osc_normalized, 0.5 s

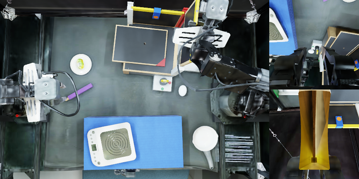R 254 -196 302, 78 -7 -62, 9 100 1, 8. L 28 215 295, 6 -49 -87, 99 12 0, 28. Camera -4 5 848, 8 -2 -100, 0 -100 2

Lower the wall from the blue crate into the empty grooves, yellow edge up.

[0.026, 0.000, -0.039, 0.004, 0.078, -0.001, 1.00, 0.000, 0.000, 0.000, 0.000, 0.000, 0.000, 0.09]
